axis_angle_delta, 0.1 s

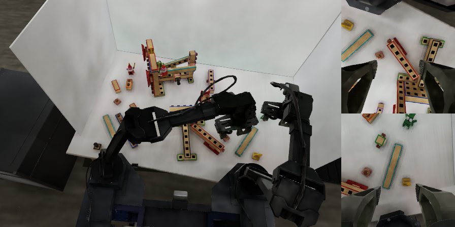R 219 -362 267, 18 -7 -98, -30 -95 1, 55. L 137 -180 280, -6 -2 -100, -28 96 -1, 61. Camera -197 31 996, 50 3 -87, 7 -100 1

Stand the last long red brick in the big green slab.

right position: 0.0 0.0 0.0; rotation: 0.02 0.99 -0.17 0.1; gripper: 5.6
left position: 0.4 -0.5 -1.1; rotation: 0.42 -0.62 0.66 3.8; gripper: 6.1
